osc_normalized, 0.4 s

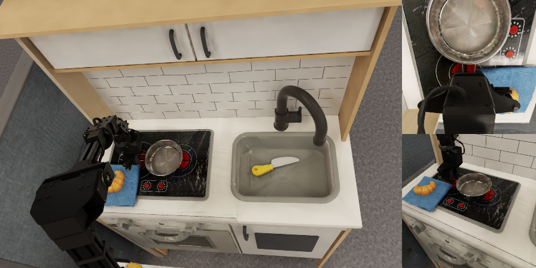R 327 114 96, 0 1 -100, -100 -4 0, 19. Camera 1 -237 808, 48 23 -85, 13 -97 -19

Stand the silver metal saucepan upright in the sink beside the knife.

[0.015, 0.003, 0.161, 0.003, 0.004, -0.011, 0.85]
